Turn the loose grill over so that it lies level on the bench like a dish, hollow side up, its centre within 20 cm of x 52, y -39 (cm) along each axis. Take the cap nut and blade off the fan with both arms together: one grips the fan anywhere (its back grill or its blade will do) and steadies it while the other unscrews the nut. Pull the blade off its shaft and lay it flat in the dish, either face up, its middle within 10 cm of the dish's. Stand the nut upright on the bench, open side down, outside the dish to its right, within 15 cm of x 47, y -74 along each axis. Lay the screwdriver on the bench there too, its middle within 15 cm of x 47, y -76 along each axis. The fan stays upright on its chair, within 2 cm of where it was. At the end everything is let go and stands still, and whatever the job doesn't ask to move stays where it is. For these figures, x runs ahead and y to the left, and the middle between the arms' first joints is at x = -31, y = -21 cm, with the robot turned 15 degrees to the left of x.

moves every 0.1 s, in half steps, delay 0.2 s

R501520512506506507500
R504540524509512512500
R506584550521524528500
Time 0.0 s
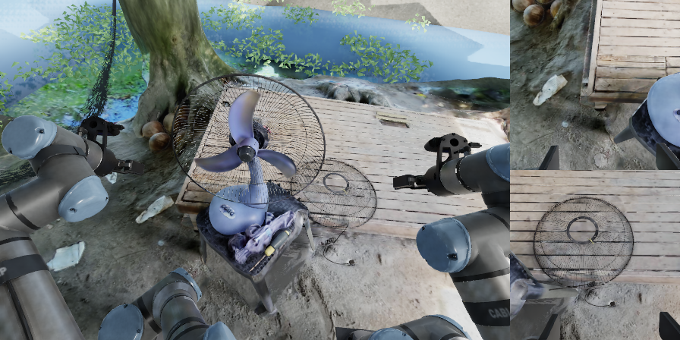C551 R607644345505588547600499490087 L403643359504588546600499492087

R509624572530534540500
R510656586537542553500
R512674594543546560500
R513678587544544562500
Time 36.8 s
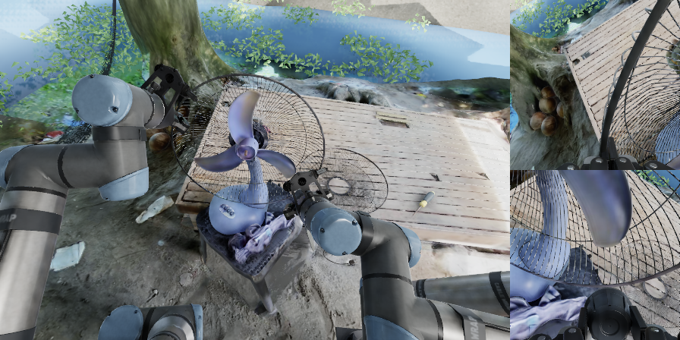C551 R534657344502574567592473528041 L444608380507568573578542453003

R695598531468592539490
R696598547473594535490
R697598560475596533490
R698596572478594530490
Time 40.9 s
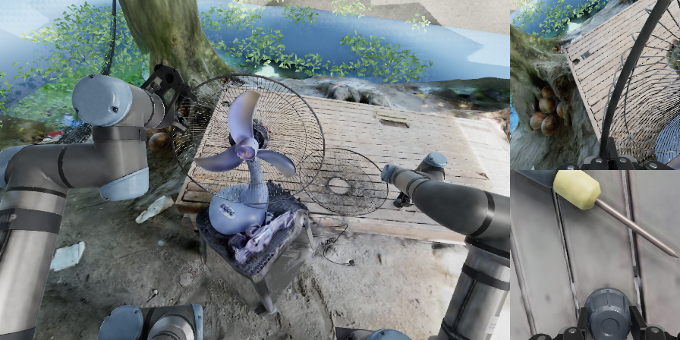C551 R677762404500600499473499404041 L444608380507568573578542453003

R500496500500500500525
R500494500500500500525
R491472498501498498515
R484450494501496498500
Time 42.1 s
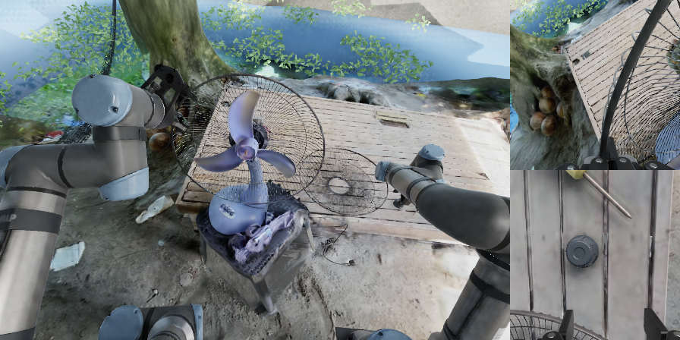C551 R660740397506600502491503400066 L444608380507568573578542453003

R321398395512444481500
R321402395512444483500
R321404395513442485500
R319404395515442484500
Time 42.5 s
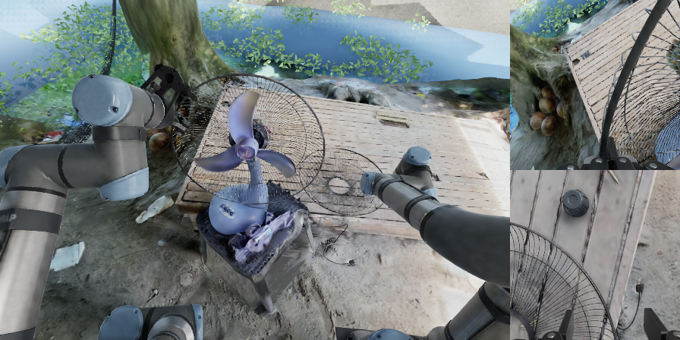C551 R639727385513599509514507401066 L444608380507568573578542453003

R317406396515440486506
R315408398517440486506
R315410398517438486508
R314412401517436486508
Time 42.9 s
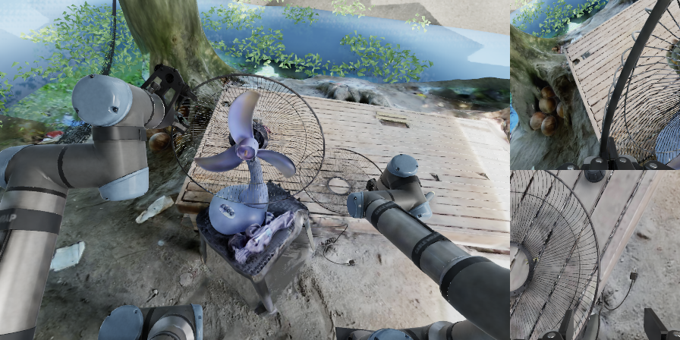C551 R614713372517597519541511409066 L444608380507568573578542453003

R312414403519434485500
R311414406519430483500
R310412410521428483500
R309410414522428482500
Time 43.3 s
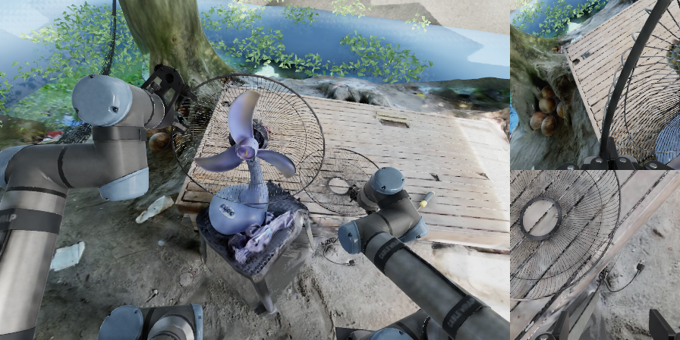C551 R594704362516594530561514422073 L444608380507568573578542453003

R308406421529428483506
R308404427531428482506
R306398438537430485508
R305394448544432485508
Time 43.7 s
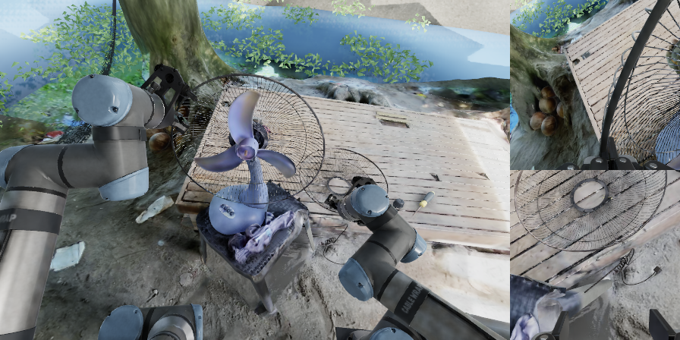C551 R571693352512590543582515445074 L444608380507568573578542453003

R303388461549438490500
R302380473556444493500
R302374488560454500500
R302370498565462505500
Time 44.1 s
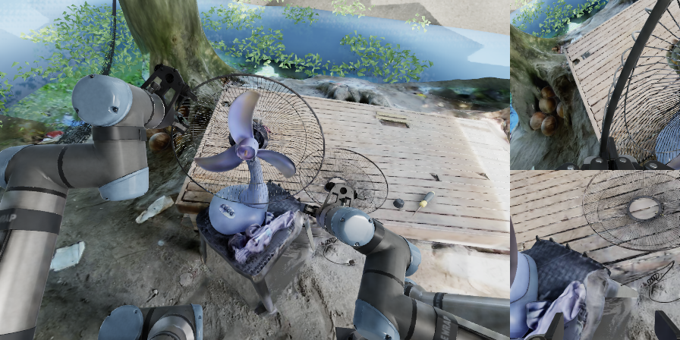C551 R547680346503580559595516473082 L444608380507568573578542453003

R305364510566474511500
R309360517569482514500
R317352525570494518500
R323346532571502522500
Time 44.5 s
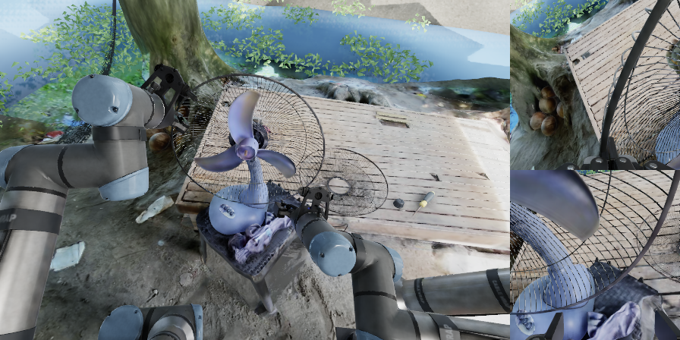C551 R524665346491562578598521495082 L444608380507568573578542453003

R337344541569512522500
R350346550567520523500
R382372547556522519500
R409398540545522516500
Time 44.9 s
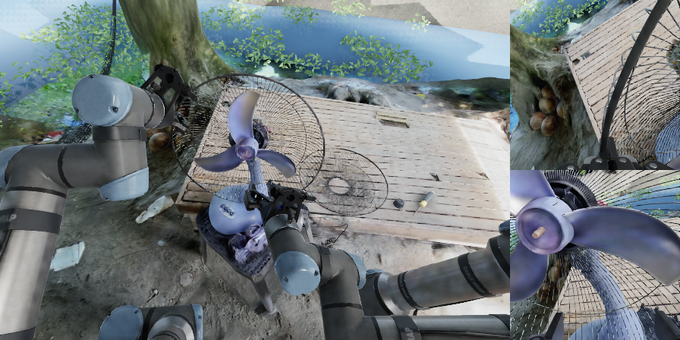C551 R502647350486536592596529503082 L444608380507568573578542453003

R443434528529516511500
R467460518518510508500
R484478510509506504500
R493488504505504503500
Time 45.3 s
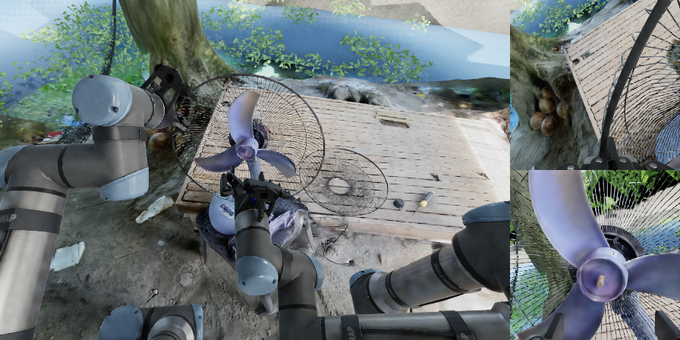C551 R489633355493515599593536501082 L444608380507568573578542453003

R499494502
hold
hold
hold
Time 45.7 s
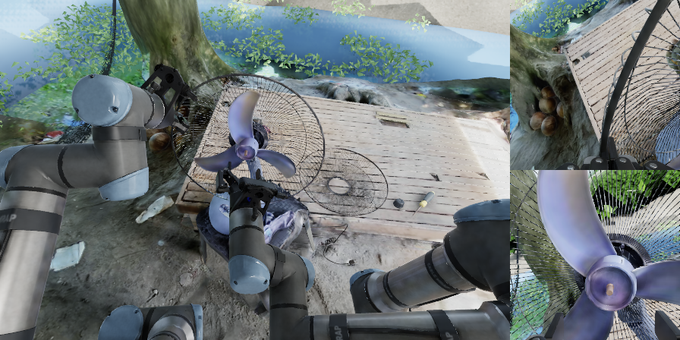C551 R488632356494513599593537500082 L444608380507568573578542453003

hold
hold
R502500510
R503498520500504500500
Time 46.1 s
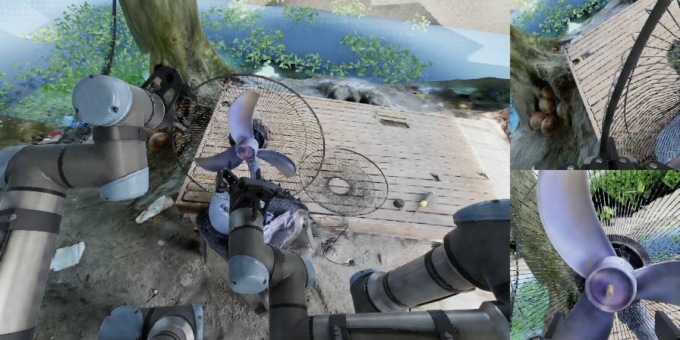C551 R488632356495513599593537500082 L444608380507568573578542453003

R506498544502508500500
R509496562502514500500
R509498574504516499500
R511498580504518499500
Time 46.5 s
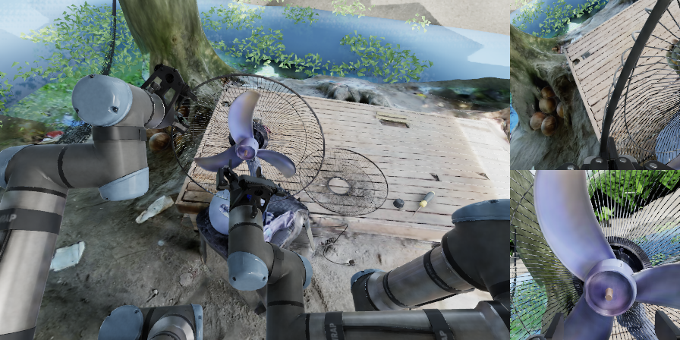C551 R489631358496513599593537499082 L444608380507568573578542453003

R510502576504516499500
R509504570504516499500
R505504556502512500500
R504504542502510500500
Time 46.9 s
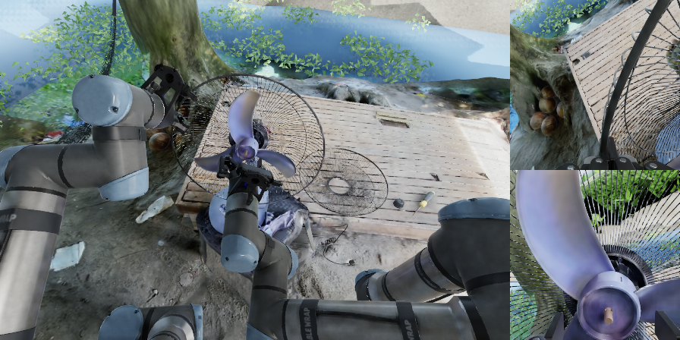C551 R490631367503511599593537493082 L444608380507568573578542453003

R503502528
R502502516
R500500508
hold
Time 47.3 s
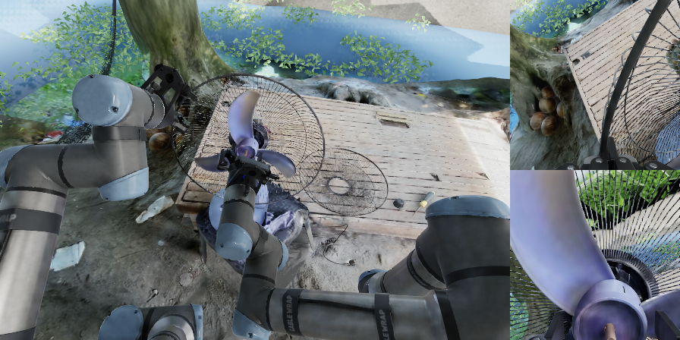C551 R491632373508510599592536489082 L444608380507568573578542453003

hold
hold
R500500500500500500466
R500500498500500502466
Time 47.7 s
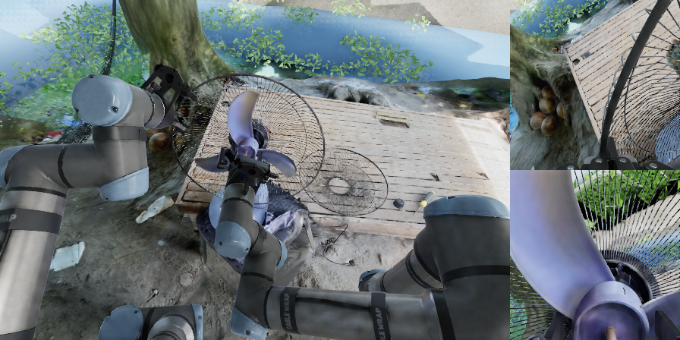C551 R491632374508510599592536488082 L444608380507568573578542453003

R500500498500500502466
R499500496
R499500488500502502481
R499500480500502500483
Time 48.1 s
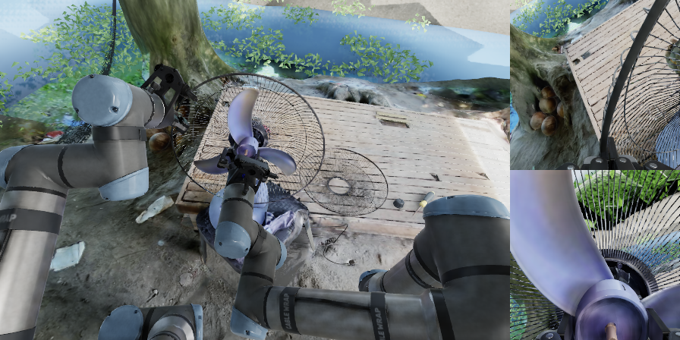C551 R490632374508510599592537488066 L444608380507568573578542453003

R500504473500502500483
R502504475500502500483
R503506477
R503504477
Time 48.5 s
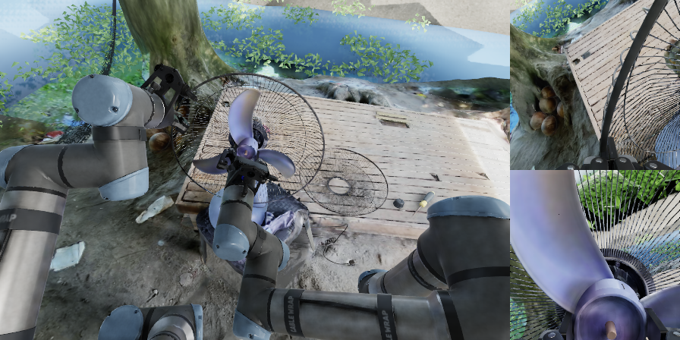C551 R490632372509510599592537488065 L444608380507568573578542453003

R501504479
R500500500
hold
R499498504
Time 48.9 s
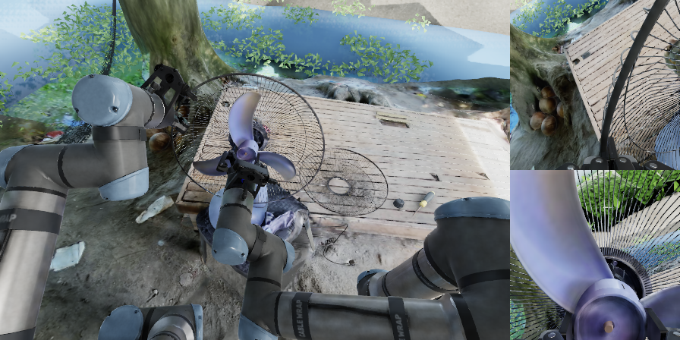C551 R490632370510510599592538487065 L444608380507568573578542453003

R499500504
hold
hold
hold
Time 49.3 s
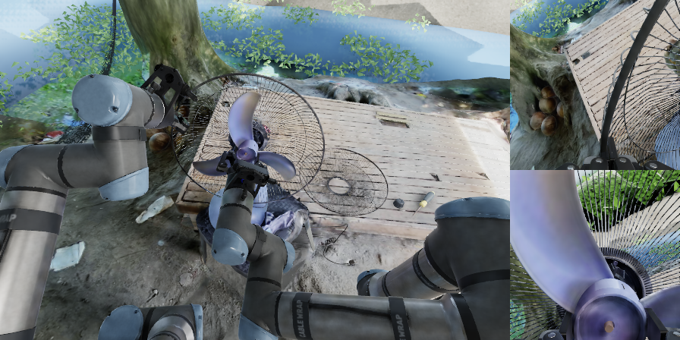C551 R490632370510510599592537487065 L444608380507568573578542453003

hold
hold
R499498496500498502490
R500498492500496502490
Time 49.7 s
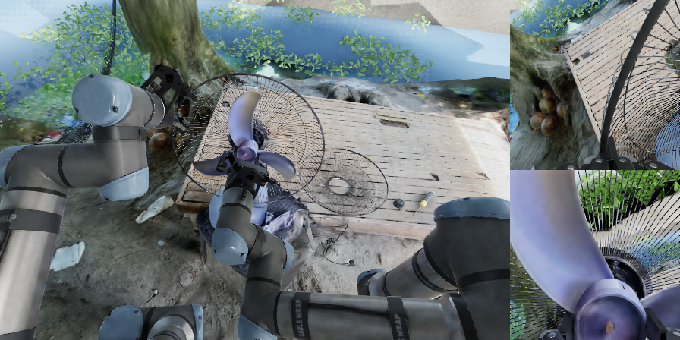C551 R490632370510510599592537487065 L444608380507568573578542453003

R499498486
R498500482
R500500482
R500498482
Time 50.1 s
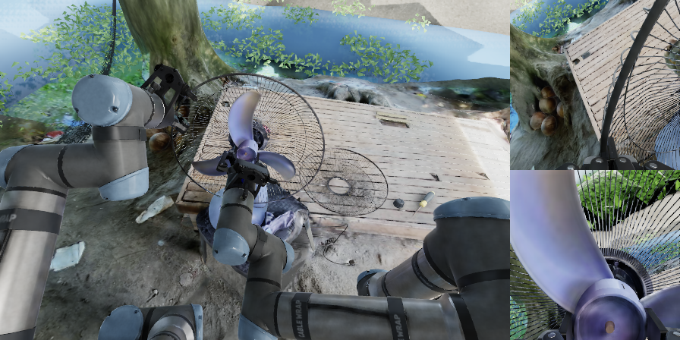C551 R490632370509510599592538488065 L444608380507568573578542453003

R500498482
R500498482
R500498484
R501498487
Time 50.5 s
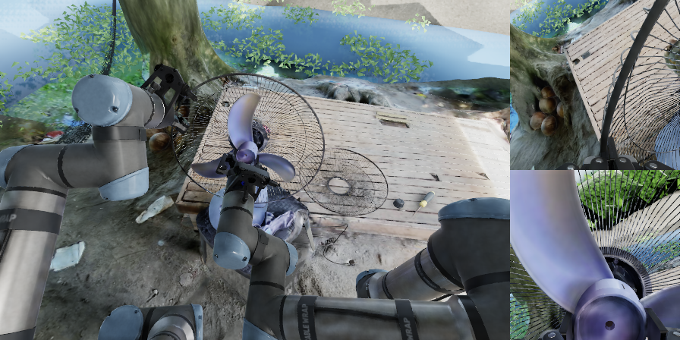C551 R490631368508510599592538489065 L444608380507568573578542453003

R502498489
R500500490
R500500490
R500500490
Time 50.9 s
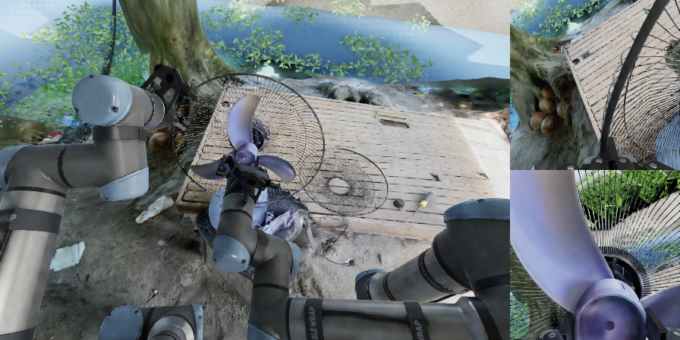C551 R490631366508510599592538489065 L444608380507568573578542453003

R500498490
R500498490
R500496492
R500496492
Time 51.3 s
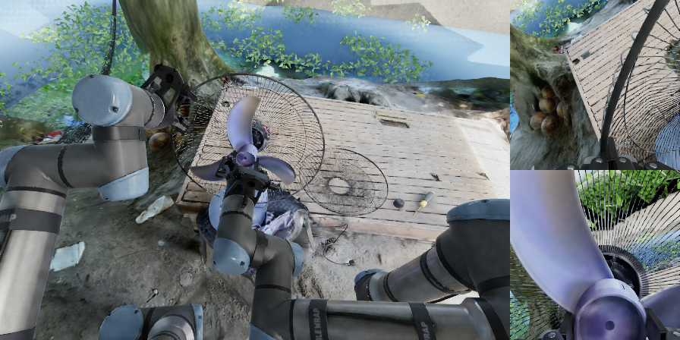C551 R490632365508510599592538489065 L444608380507568573578542453003

R500496492
R500496490
R500496490
R500496490
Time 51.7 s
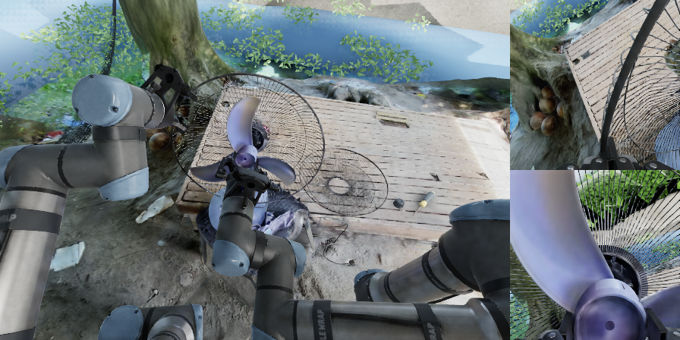C551 R490631364508510599592538489065 L444608380507568573578542453003

R500496490
R500498492
R501498494
R501498496
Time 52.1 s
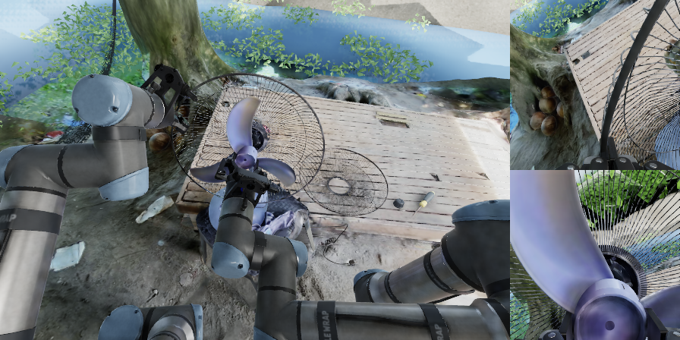C551 R490631363508510599592538489065 L444608380507568573578542453003

hold
hold
hold
hold
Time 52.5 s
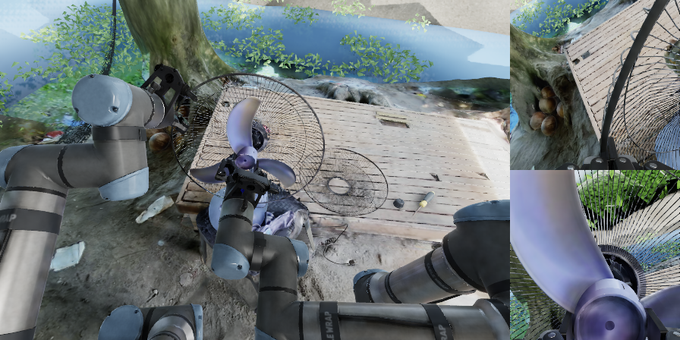C551 R490631363508510599592538489065 L444608380507568573578542453003

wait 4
R499502496498500500490
R498504490
R493512471492500500490 L500500498500500500536
R491518455488500501490 L500498498500500500536
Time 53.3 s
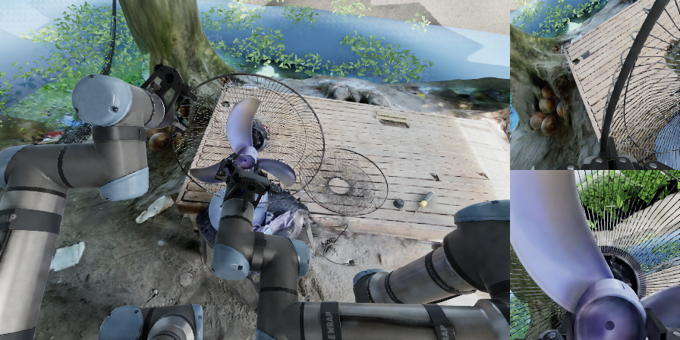C551 R490631363508510599592538489065 L444608380507568573578542453003

R512536421474504504490 L499498496500500500536
R538550392463508507490 L499498496500500500536
R579572366445514511490 L499490488500500500524
R614588349431520514490 L497482480500500500510
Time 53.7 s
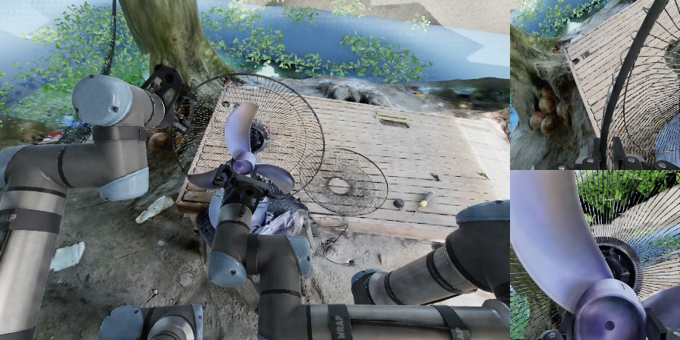C551 R489634356508517598591538486065 L444609380507568573578542453029

R641600343422524517490 L495464462
R655606339414526519490 L493446446
R668606342414530519490 L492434432
R675606347413532517490 L492426424
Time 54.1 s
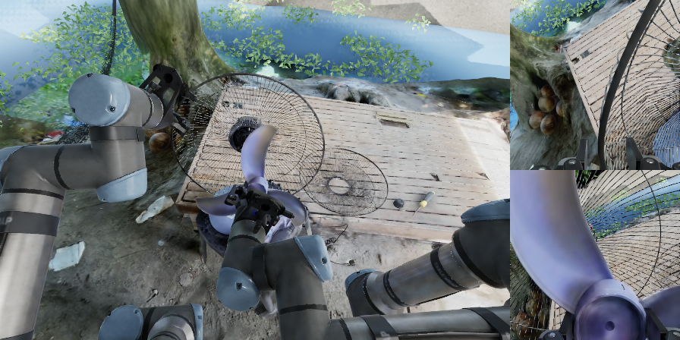C551 R500643341512541590588538471065 L444607378507568573578542453039

R688602356415538516490 L492424422
R696598367419542513490 L492424422
R706598389421552513490 L492436434
R713598410423560512490 L495448446
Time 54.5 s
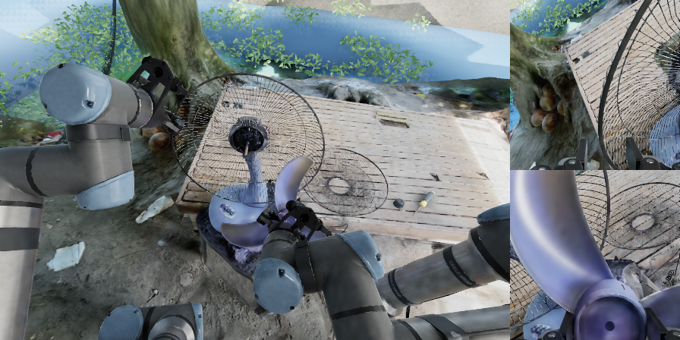C551 R520655323518571568580530448065 L443599370507568573578542453039

R707600452429564513490 L497464464
R695600488436566515490 L498478476
R675600536447564519490 L499486486
R657598573458560522490 L498492492
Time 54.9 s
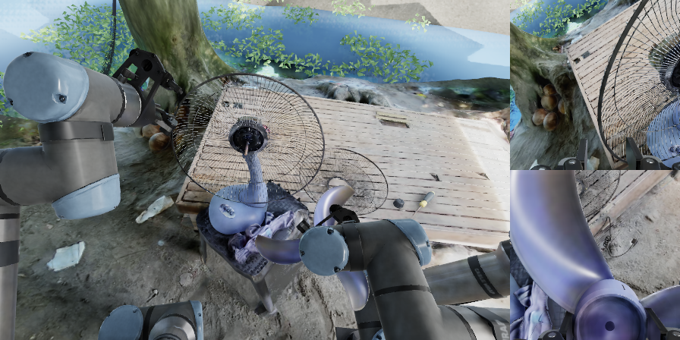C551 R546667312527589537563513424065 L442593363507568573578542453039

R648596612469554524490 L499494496
R643594641477548526490 L499494496
R638594664486542526490 L500496498
R636594679492536525490
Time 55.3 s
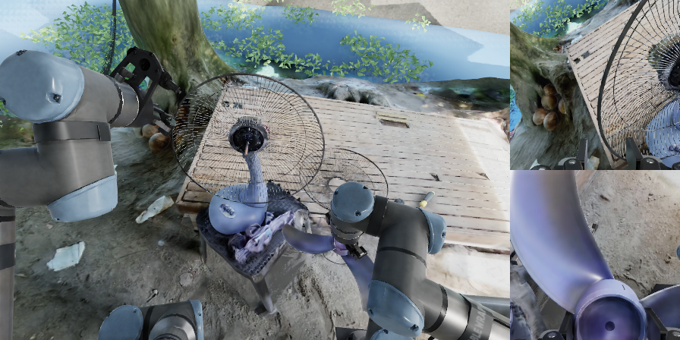C551 R565679320525596512541501409065 L442592362507568573578542453039

R628594691495530524490
R621596697497524523490
R611596704501520522490
R603598708501516522490
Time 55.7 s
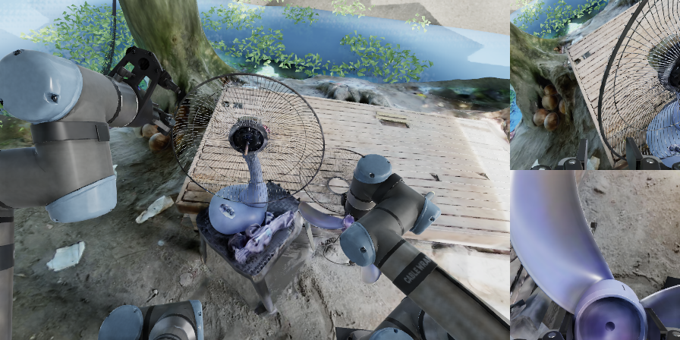C551 R581691343515599503525500403065 L442592362507568573578542453039

R596600711503512520490
R590602713502508518490
R583602717502506516490
R578604716501504514490
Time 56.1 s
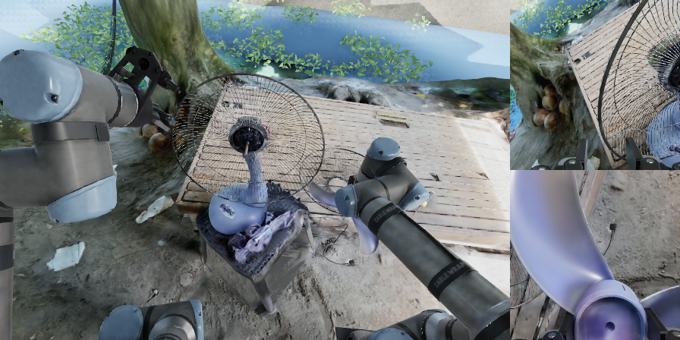C551 R592701365507600503520502402065 L442592362507568573578542453039

R573604717498502511490
R567606718498500509490
R560612716497498505490
R555620713495498503490
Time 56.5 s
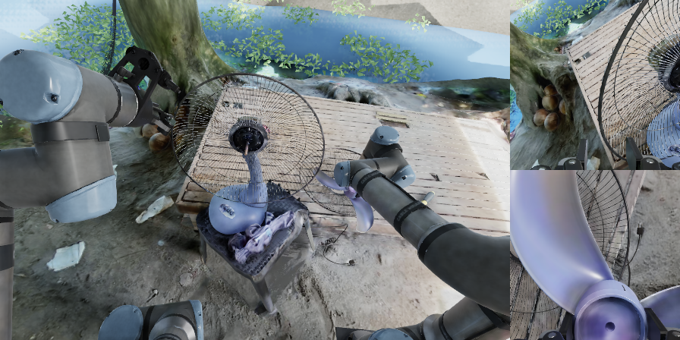C551 R601712391501600504518503402065 L442591362507568573578542453039

R547642696494496501490
R540660682494496499490
R530674641494496499490
R519682606494498499490
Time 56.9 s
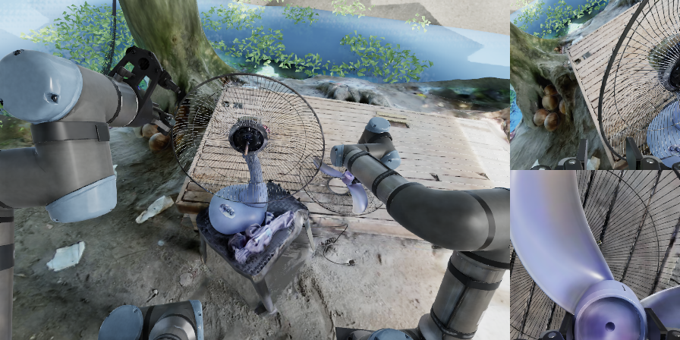C551 R607726417500600502519502402065 L442592362507568573578542453039

R512658567
R507634539
R505598519
R504570507
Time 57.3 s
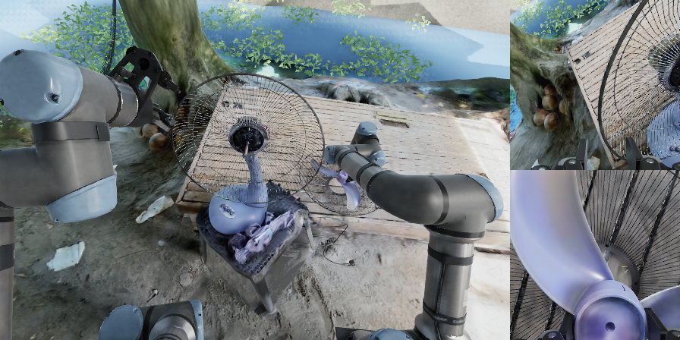C551 R610746432500600500520500402065 L442592362507568573578542453039

R503544503
R502528500
R502516500
R501510498
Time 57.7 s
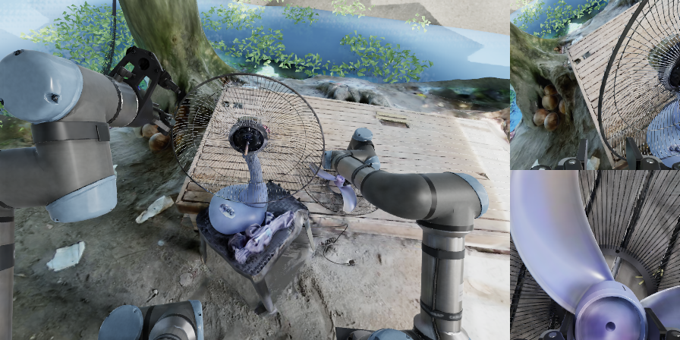C551 R610755434500600500520500402064 L442592362507568573578542453039

R501508498
R501506498
R501506498
R501506498
